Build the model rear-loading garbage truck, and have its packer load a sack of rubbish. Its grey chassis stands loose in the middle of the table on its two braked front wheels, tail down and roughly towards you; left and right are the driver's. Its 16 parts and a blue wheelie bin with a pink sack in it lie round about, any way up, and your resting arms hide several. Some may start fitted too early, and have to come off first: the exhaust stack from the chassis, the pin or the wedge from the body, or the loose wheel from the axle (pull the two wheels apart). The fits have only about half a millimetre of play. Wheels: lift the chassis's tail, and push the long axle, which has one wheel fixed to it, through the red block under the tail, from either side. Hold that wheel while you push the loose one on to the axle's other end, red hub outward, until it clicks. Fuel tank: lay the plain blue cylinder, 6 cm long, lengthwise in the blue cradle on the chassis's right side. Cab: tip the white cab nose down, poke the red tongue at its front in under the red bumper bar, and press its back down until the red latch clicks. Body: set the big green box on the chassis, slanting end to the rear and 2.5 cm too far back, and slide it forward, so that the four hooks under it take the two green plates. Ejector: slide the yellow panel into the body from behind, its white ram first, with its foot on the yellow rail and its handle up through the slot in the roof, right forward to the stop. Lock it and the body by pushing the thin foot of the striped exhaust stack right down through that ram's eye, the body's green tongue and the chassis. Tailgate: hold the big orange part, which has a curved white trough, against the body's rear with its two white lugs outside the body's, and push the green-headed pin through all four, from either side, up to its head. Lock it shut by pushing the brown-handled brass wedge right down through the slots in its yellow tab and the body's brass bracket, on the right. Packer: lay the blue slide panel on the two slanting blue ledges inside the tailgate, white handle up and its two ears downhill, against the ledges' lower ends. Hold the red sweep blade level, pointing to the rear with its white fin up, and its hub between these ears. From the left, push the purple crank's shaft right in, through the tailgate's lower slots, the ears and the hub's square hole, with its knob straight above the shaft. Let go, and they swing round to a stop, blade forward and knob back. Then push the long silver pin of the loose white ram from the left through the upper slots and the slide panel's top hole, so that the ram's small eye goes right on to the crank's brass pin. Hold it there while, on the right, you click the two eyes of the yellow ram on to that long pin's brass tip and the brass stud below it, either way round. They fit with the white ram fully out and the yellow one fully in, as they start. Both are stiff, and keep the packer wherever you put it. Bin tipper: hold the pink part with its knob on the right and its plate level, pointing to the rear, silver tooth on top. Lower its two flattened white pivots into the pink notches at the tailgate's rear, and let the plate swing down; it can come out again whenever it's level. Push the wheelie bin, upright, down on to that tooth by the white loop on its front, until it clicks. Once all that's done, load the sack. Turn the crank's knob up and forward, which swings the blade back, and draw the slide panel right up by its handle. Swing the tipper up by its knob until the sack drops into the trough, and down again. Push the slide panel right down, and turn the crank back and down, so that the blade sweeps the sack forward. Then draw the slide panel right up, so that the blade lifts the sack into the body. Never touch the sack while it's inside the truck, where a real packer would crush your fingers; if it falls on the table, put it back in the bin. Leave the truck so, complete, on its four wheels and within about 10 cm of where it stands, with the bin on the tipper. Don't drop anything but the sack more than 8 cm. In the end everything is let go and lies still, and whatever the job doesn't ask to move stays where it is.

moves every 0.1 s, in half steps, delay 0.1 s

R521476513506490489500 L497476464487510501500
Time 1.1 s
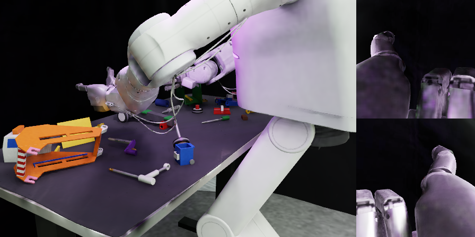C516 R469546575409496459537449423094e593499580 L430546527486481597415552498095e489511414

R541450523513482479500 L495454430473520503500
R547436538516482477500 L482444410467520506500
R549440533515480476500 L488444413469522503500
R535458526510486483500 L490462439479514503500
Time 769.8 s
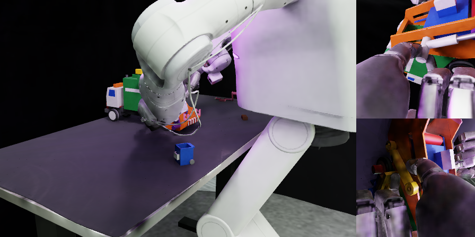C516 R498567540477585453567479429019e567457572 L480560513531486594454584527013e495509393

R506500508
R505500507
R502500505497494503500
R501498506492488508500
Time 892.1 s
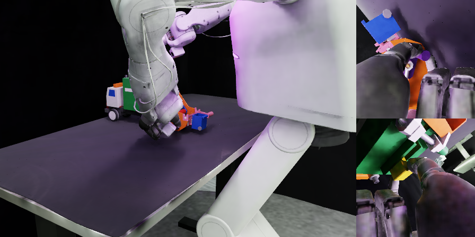C516 R462540545473587457584500446023e570469576 L494581505555567549419529550013e481490409

L505496498496500491490
L505494498496500491490
L505494498493500490490
L504494498493500490490
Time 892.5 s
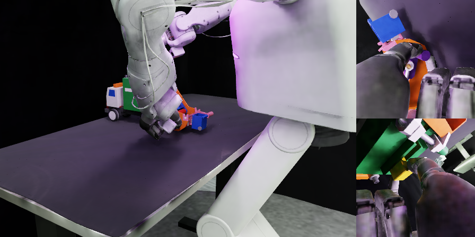C516 R462540545473587457584500446023e570469576 L495581504559566547421537549013e481489409

L504494498494502492490
L504494498496500491490
L504494498496500491490
L505492498493500490490
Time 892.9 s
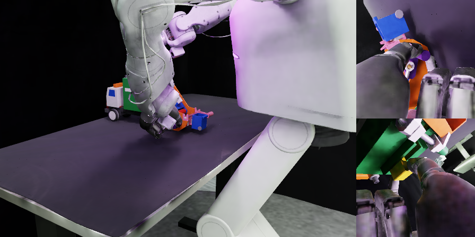C516 R462540545473587457584500446023e570469576 L495580504563563544423543548013e481488409

L504492498494500492490
L504492498496500491490
L504492498495500489490
L504492498493500490490
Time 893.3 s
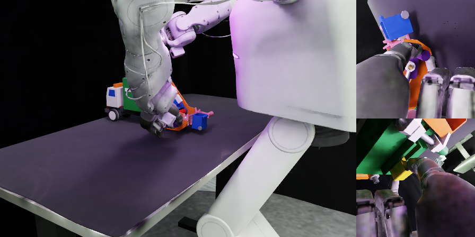C516 R462540545473587457584500446023e570469576 L496578503568561542427551546013e480487408

L503494501494500492490
L503492501496500491490
L502492499496500491490
L502492499493500490490
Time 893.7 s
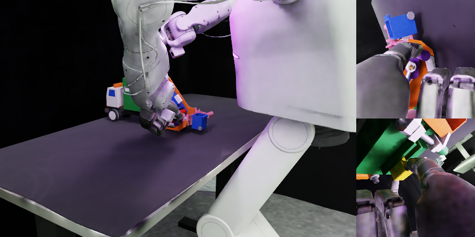C516 R462540545473587457584500446023e570469576 L496577503571558539430557543013e480486409

L503492501494500492490
L503490501496500491490
L501490502495500489490
L501490502496500491490
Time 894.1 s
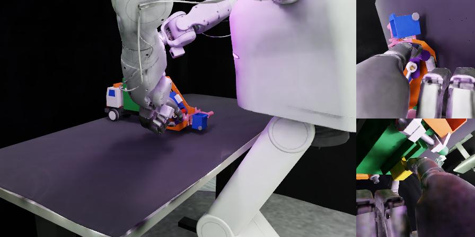C516 R462540545473587457584500446023e570469576 L497576503575554537434564541013e480485409

L501492502496500491490
L500492500494500492490
L500490500494500492490
L501490502495500489490
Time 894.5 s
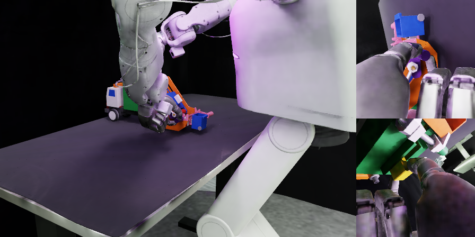C516 R462540545473587457584500446023e570469576 L497574502578551535438569538013e480484410

L501492502496500491490
L501490502496502491490
L499490503495502489490
L499490503493500490490
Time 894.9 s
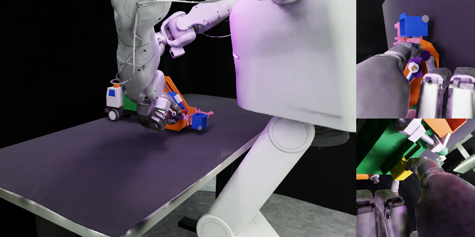C516 R462540545473587457584500446023e570469576 L497573502582547532444575536013e479484411

L499490503494500492490
L500490504496500491490
L500490504496500491490
L499490503496500491490
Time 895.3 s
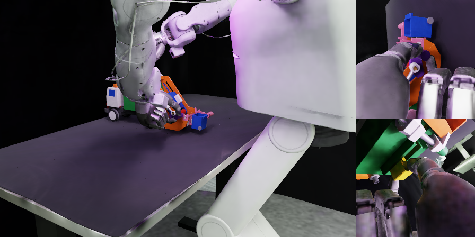C516 R462540545473587457584500446023e570469576 L497571503585543530449579532013e479483412

L497492503496500491490
L497492503496500491490
L497490503496500491490
L497490503493500490490
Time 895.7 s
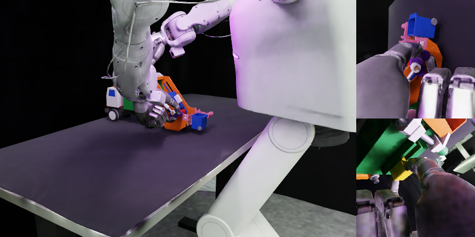C516 R462540545473587457584500446023e570469576 L496570503588538529454584529013e479483414

L498492505494500492490
L498492505496500491490
L497490503496500491490
L497490503496500491490
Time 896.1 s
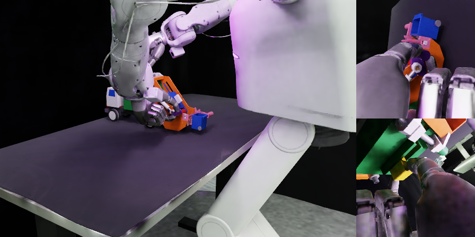C516 R462540545473587457584500446023e570469576 L495569503590534527459588525013e479483416

L496492506496500491490
L496492506496500491490
L495492504495498489490
L495492504493498490490
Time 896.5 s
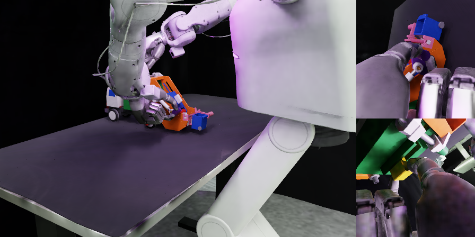C516 R462540545473587457584500446023e570469576 L494567504592528527466591522013e478483418

L497494503494500492490
L495494504496500491490
L496494506496500491490
L496494506496500491490
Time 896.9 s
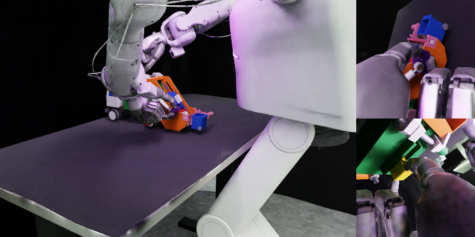C516 R462540545473587457584500446023e570469576 L494566504594523525472594518013e478484420

L500500500500500500490
L500500500500500500490
hold
hold
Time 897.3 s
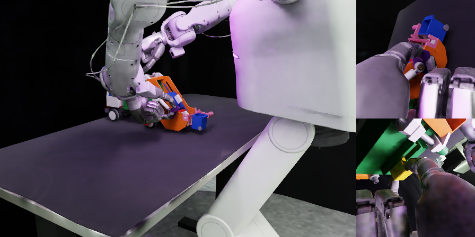C516 R462540545473587457584500446023e570469576 L493566505594522525473595517013e478484421

hold
hold
L497498503498500495490
L495496504494500492490
L495496504494500492490
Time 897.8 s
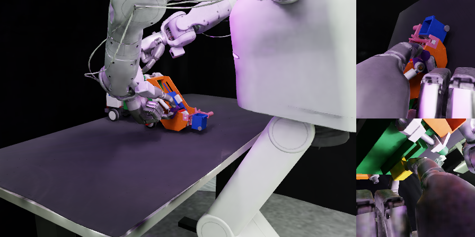C516 R462540545473587457584500446023e570469576 L493566505595519524476596515013e478484422

L495496504496500491490
L495496502496500491490
L495496502494500492490
L497498503496500495490e498490521
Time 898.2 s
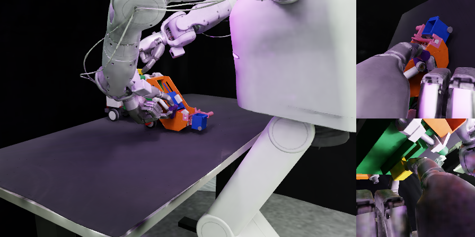C516 R462540545473587457584500446023e570469576 L492565505596514524483598511013e478485425

Le499488513
hold
hold
hold
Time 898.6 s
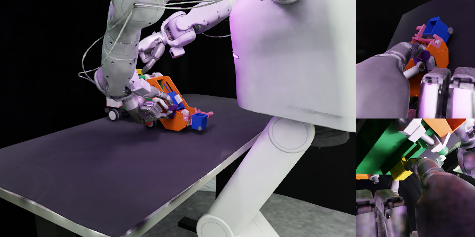C516 R462540545473587457584500446023e570469576 L492565506596514524483598511013e478484427

hold
L500500500500500500516
L500500500500500500516
L500500500500500500512
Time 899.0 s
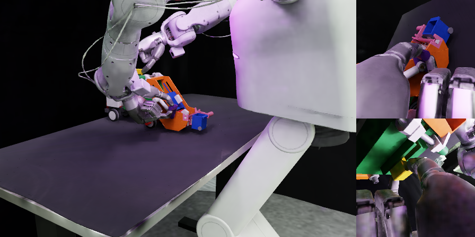C516 R462540545473587457584500446023e570469576 L492565506596514524483598511023e478484427

hold
hold
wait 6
L489498496
L477496493
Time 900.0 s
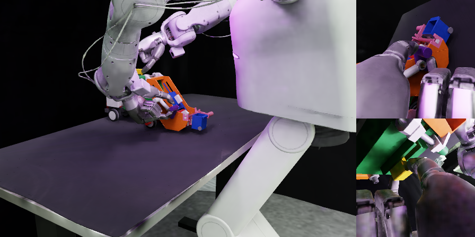C516 R462540545473587457584500446023e570469576 L491565505596514524483598511024e478484427

L473496492
L485498496
L486498498
L478498494e500492515
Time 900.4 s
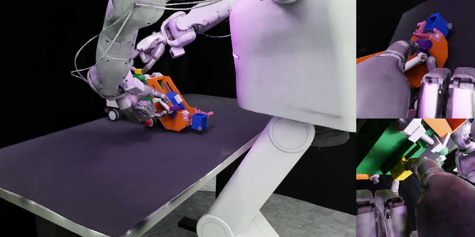C516 R462540545473587457584500446023e570469576 L486564504596514524483598511024e478484428

L473498492e500492515
L473494494
L473496494
L473498494
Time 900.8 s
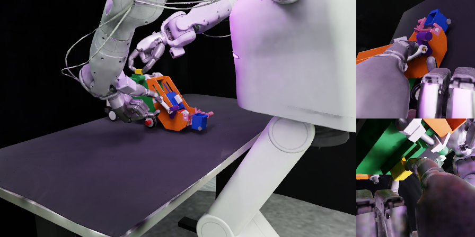C516 R462540545473587457584500446023e570469576 L480563503596514524483598511024e478483430

L482498495
L460476489502504504500
L431454482501506508500
L454426490501512517500
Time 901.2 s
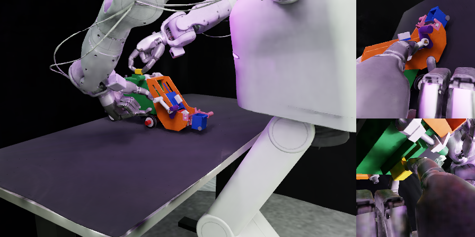C516 R462540545473587457584500446023e570469576 L471558500596516522481597512024e478480430

L491408500502520523500
L504426505505522526500e501424487
L511452506508524527500e503442492
L517472510510526526500
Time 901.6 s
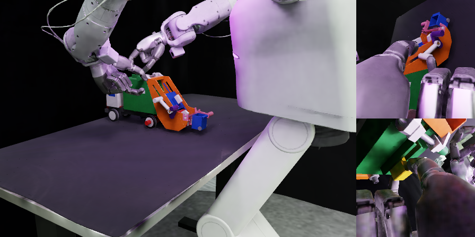C516 R462540545473587457584500446023e570469576 L471543501594534507465592519024e478469428

L518482512511524526500
L521490513511524526500
L519492513511524526500
L521496513511524526500
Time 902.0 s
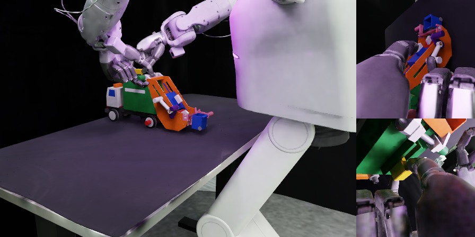C516 R462540545473587457584500446023e570469576 L476541504585552493453582534024e478463426

L521498513511524526500e505474502
L521498513513526525500e504472505
L521498513513526525500
L521500513512526523500
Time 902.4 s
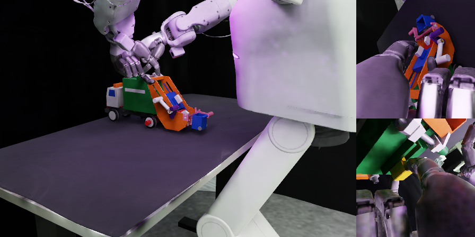C516 R462540545473587457584500446023e570469576 L480541506573566485448570549024e479460426

L521500513512526523500
L523498512512526523500
L523498512512526523500
L521498513512528523500
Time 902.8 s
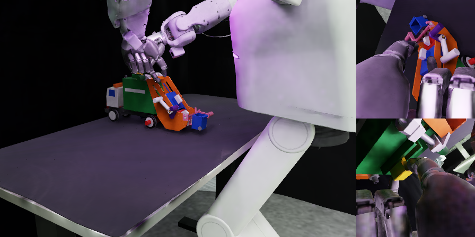C516 R462540545473587457584500446023e570469576 L485541509555581478448553567024e480457426

L521500513513528520500
L521500513513528520500
L521498513513528520500
L521498513513530519500
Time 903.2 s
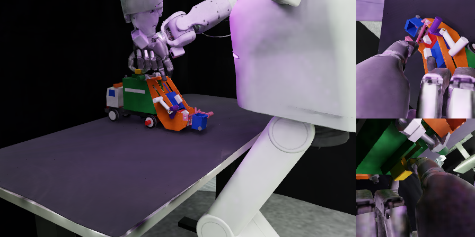C516 R462540545473587457584500446023e570469576 L489541511536590477457538582024e480455426

L520500511513530519500
L520500511513530519500
L518500512513530519500
L518500512512530517500
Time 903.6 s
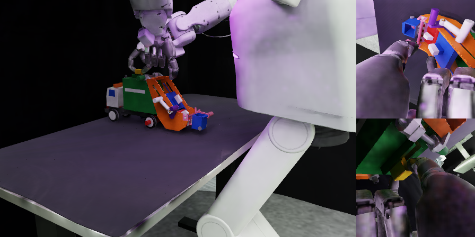C516 R462540545473587457584500446023e570469576 L494541514518596479473525593024e481453427

L520500511514530516500
L520500511514532516500
L519498509512532517500
L520498511512530517500
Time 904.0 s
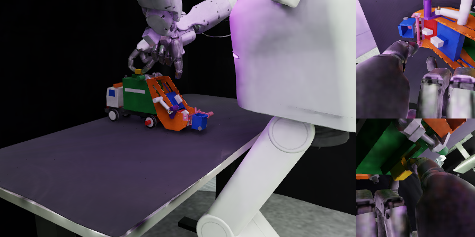C516 R462540545473587457584500446023e570469576 L498541516501599487494513599024e482451429

L518500512512530517500
L517500510512532517500
L519500509514532516500
L517500508512530517500
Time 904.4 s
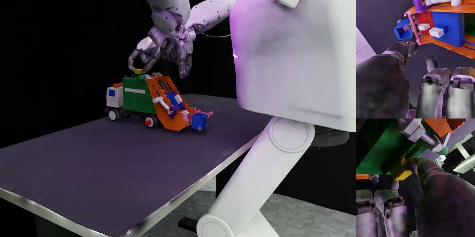C516 R462540545473587457584500446023e570469576 L502541518487599498516504599024e482449431

L514500507512530517500
L509500505512532517500
L505500502509532516500
L499508503508534514500
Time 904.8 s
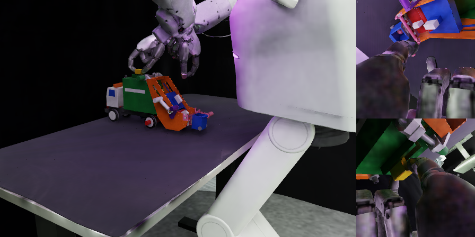C516 R462540545473587457584500446023e570469576 L504541520476596510538500592024e483448432

L495518504509534516500
L495522502504518509500
L495520504
L495518504
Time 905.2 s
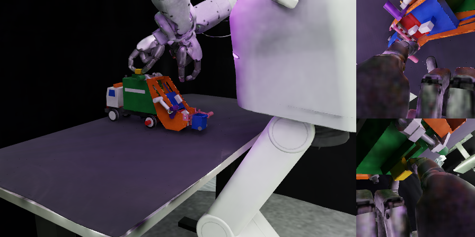C516 R462540545473587457584500446023e570469576 L503544520471594517552500586024e483448434

L495516504
L495514502
L496512502
L497512503
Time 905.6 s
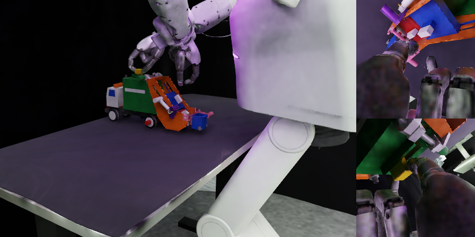C516 R462540545473587457584500446023e570469576 L502547521471594517552500586024e483450435

L497512503
L496510502501502502500
L498508501
L499508503
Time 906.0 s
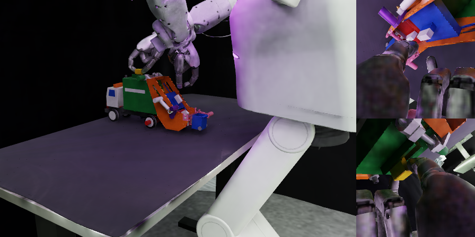C516 R462540545473587457584500446023e570469576 L501549521471594518552500585024e482451436

L499508503
L498508501
L496508502
L496506502
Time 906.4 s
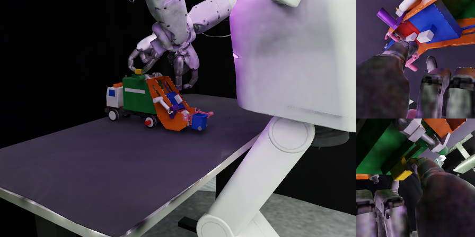C516 R462540545473587457584500446023e570469576 L500551522471594518552500585024e482452437

L498506501e505494511
L499508503e505494511
L499506503
L498506501
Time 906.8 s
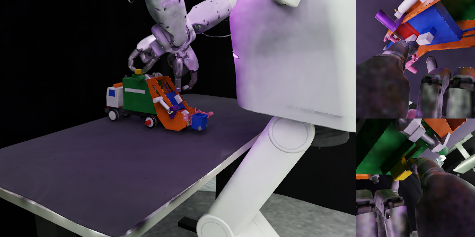C516 R462540545473587457584500446023e570469576 L500552522471594518552500585024e483452439

L496508502
L499506503
hold
hold
